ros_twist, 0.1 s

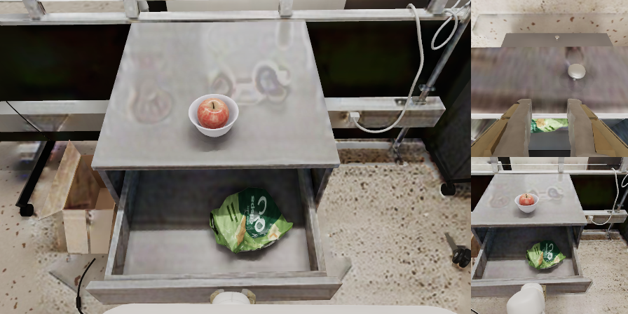R 371 40 338, 55 1 -84, -2 100 0, 39. Camera 153 33 1149, 60 1 -80, 1 -100 0

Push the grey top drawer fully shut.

twist: {linear: {x: 0.011, y: -0.005, z: -0.023}, angular: {x: 0.00, y: 0.00, z: 0.00}}
gripper: {position: 0.040}
